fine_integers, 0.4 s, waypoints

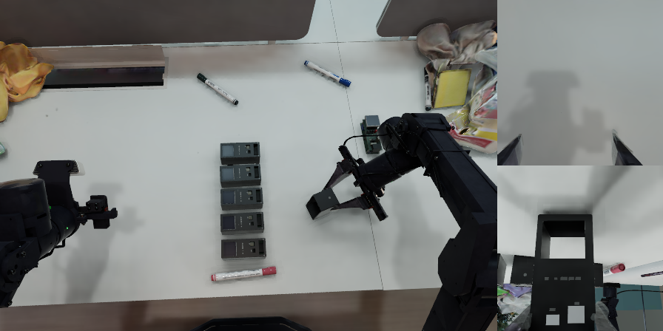R 351 -193 78, -26 70 -67, -93 -37 -2, 39. L 338 304 142, 57 -1 -82, 0 -100 1, 60. Camera 158 -3 756, 38 -2 -93, -3 -100 1
35074,-19274,7810,-20753,13941,9124,3932,33817,30425,14244,29889,14,9449,5988

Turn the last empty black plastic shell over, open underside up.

34809,-19092,7633,-20422,14073,9546,6333,33769,30393,14229,29964,85,9512,6088
